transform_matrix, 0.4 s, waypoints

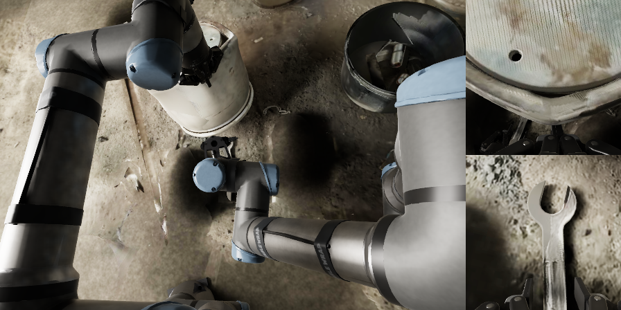R 383 64 22, 29 -3 -96, -11 -99 0, 46. L 540 17 295, 3 1 -100, 29 -96 0, 0. Camera 137 -46 847, 32 10 -94, -28 -94 -19
right matrix: 0.950 -0.110 0.293 0.383 -0.106 -0.994 -0.031 0.064 0.295 -0.001 -0.956 0.022; gripper: 0.046
left matrix: 0.957 0.287 0.033 0.540 0.287 -0.958 0.006 0.017 0.033 0.004 -0.999 0.295; gripper: 0.000

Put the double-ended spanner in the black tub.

right matrix: 0.950 -0.105 0.293 0.382 -0.099 -0.994 -0.034 0.063 0.295 0.004 -0.955 0.015
left matrix: 0.956 0.290 0.045 0.542 0.290 -0.957 0.012 0.019 0.047 0.002 -0.999 0.296
